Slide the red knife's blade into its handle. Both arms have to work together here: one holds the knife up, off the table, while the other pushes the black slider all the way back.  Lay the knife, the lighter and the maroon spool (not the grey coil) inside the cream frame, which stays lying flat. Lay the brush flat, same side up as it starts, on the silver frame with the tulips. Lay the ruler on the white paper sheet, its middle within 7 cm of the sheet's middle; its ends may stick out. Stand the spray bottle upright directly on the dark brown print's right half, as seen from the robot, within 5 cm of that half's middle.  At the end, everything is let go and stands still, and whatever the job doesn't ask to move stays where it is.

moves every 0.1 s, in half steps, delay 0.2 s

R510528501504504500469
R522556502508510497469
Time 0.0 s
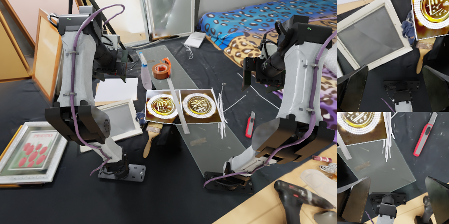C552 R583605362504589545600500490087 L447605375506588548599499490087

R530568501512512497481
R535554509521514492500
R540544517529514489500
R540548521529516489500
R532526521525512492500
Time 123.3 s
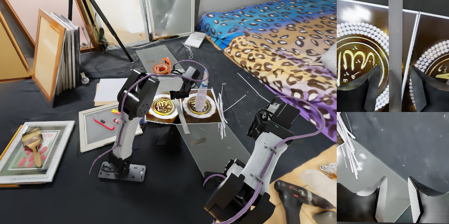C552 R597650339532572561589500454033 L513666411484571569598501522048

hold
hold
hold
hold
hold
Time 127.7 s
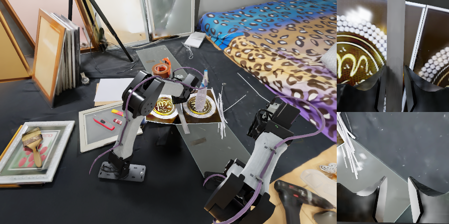C552 R597650339532572561589500454033 L513677411483570569597500524027

L499500494
L501498494
L501498494
L501498494
L500498496
L500498496
L500498496
L500498496
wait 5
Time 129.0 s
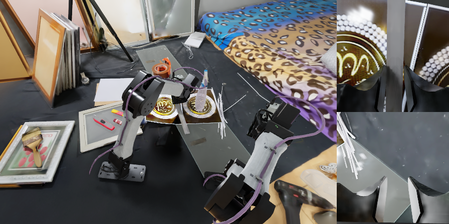C552 R597650339532572561589500454033 L513677411482570569597501524027

L504456496
L503412492
L500372476
L499338470508498495490
L503354486515496491490
L486372501523496488490
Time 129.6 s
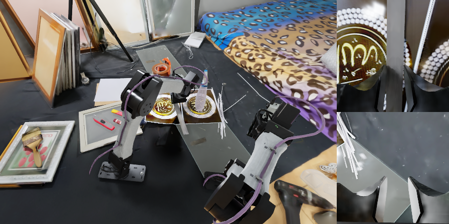C552 R597650339532572561589500454033 L510670404479577560597509522027

L459402508523496490490
L438416508521498492490
L421428517521498492490
L414434528523498492490
L415440536525500492490
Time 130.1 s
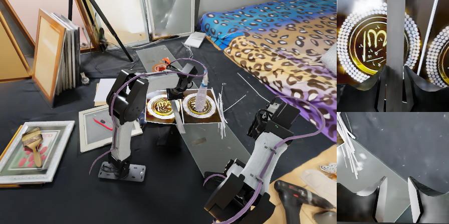C552 R597650339532572561589500454033 L502658398481578560597508521027

L450442543529502489490
L454442552531504489490
L451444559533506489490
L437446560533504489490
L428444567533516489490
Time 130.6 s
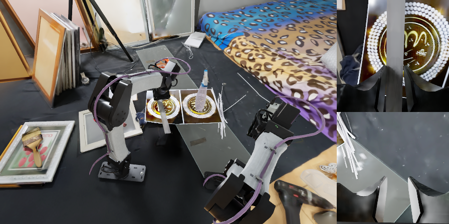C552 R597650339532572561589500454033 L486658396481580557598508520027

L430444575535532489490
L450442573535534491490
L455444578535540491490
L456444586537546493490
L455446582537542493490
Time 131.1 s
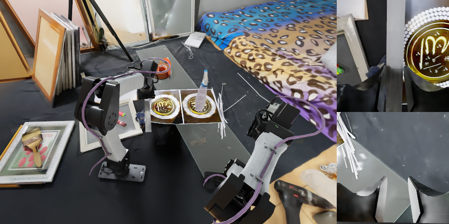C552 R597650339532572561589500454033 L470659399491582556599504510027

L446448587538542495490
L446452589538548497490
L454454588538544497490
L446460593536546499490
L443456602536550501490
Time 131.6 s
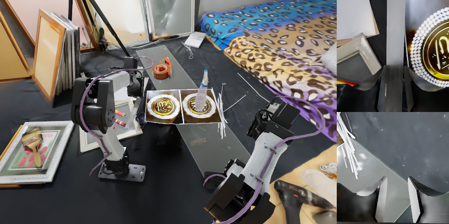C552 R597650339532572561589500454033 L457661404510582556599496488027

L449450601538544501490
L440454594536544503490
L437462584532548503490
L443466577530544503490
L432472574528544503490
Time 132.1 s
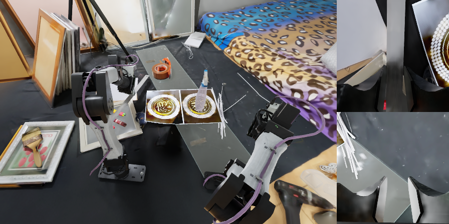C552 R597650339532572561589500454033 L447661413527579555593492465027

L432474570526548504490
L440474568527544506490
L434480566525544506490
L433486560522546504490
L437488560522542504490
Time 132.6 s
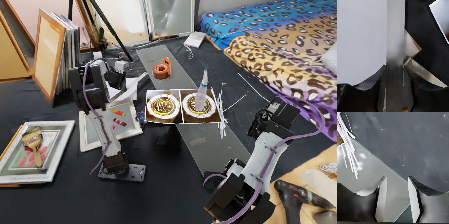C552 R597650339532572561589500454033 L434662421541576550583491445027

L435502558520538504490
L441514554516534505490
L453512554516528505490
L462518548516518503490
L470516541514510503490
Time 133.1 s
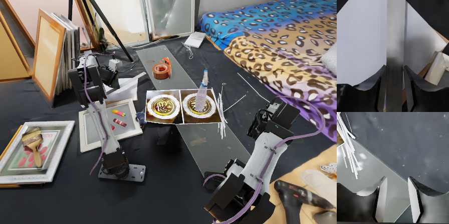C552 R597650339532572561589500454033 L423667431551574543569494428027

L472512545516506503490
L470508547518504504490
L472508543518502504490
L473504539518502504490
L473502539518502504490
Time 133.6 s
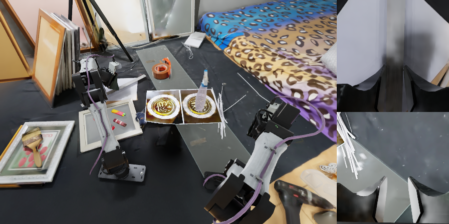C552 R597650339532572561589500454033 L421673434554574540566491426027

L475496538519502506490
L477498536519500506490
L479500532519500506490
L479504532519500506490
L479506532518500504490
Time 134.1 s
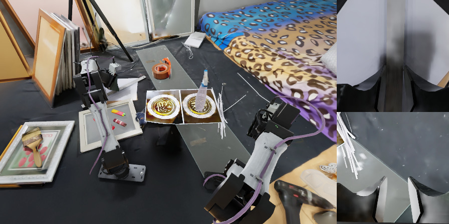C552 R597650339532572561589500454033 L420675435554574539566491425027

L477502532519500506490
L477500532519500506490
L477500532517500507490
L477500530517500507490
L477500532517500507490
L479500530517500507490
L480498528515500507490
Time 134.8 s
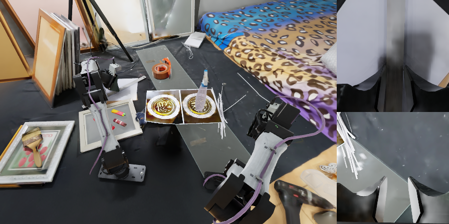C552 R597650339532572561589500454033 L420676435555573540566491425027

L484496524513500507490
L489496517509500505490
L495496510504500504490
L498496504
hold
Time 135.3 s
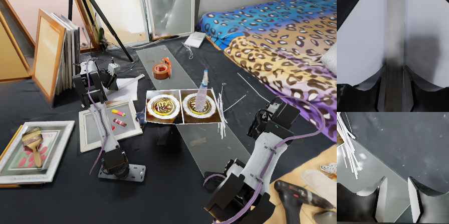C552 R597650339532572561589500454033 L418676438553572544566497425027

hold
hold
hold
hold
hold
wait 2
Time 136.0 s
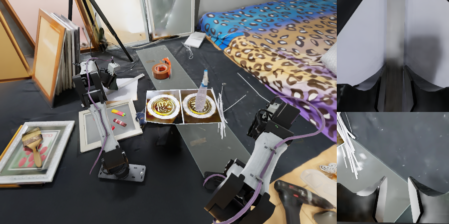C552 R597650339532572561589500454033 L418676439553572545566498425027

hold
L500502498500500500522
L500500500500500500522
L500500500500500500520
hold
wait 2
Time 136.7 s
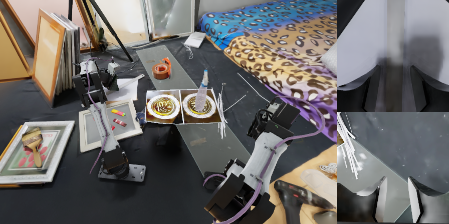C552 R597650339532572561589500454033 L417676439553572545566498425048

hold
L503464492
L505426486
L507394467
L509370447
L515368420
L515372402
L511412423
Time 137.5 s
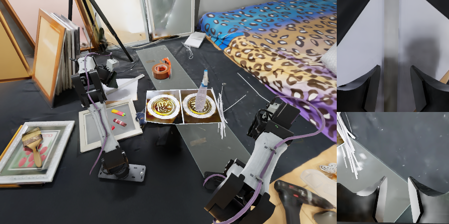C552 R597650339532572561589500454033 L419663435553572545566499425048

L506450453
L506482475
L508498477496500496500
L508496479
L505488484
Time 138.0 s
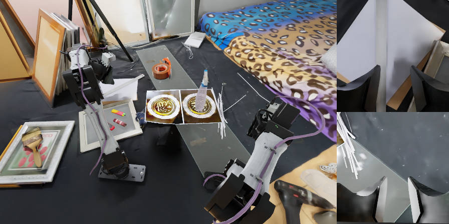C552 R597650339532572561589500454033 L419653427552572546566500425048

L501476492
L500474496
L500484498
hold
L502508502
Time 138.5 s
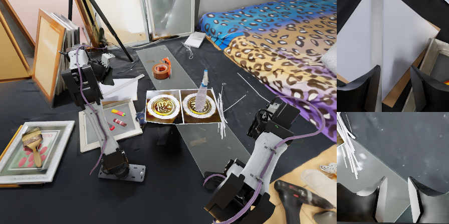C552 R597650339532572561589500454033 L419651425552572546566500425048

L502508502
L502508502
L502506502
L502506502
L502506502
L502506502
L502508502
L500506502
L500506502
L500508500
L500506500
L500506500
L500506500
L500506500
L500506500
L500506500
L500506502
L500504502
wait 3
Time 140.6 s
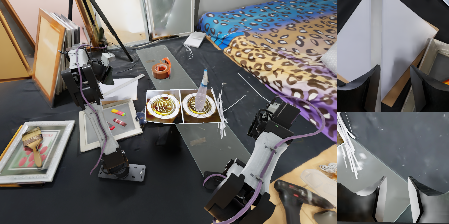C552 R597650339532572561589500454033 L420652425553572545566499425048

hold
hold
hold
hold
hold
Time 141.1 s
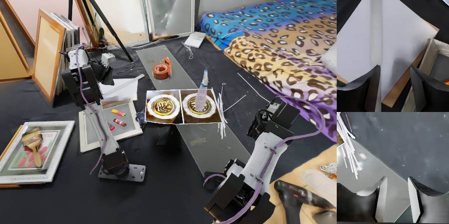C552 R597650339532572561589500454033 L420652425553572545566499425048

done
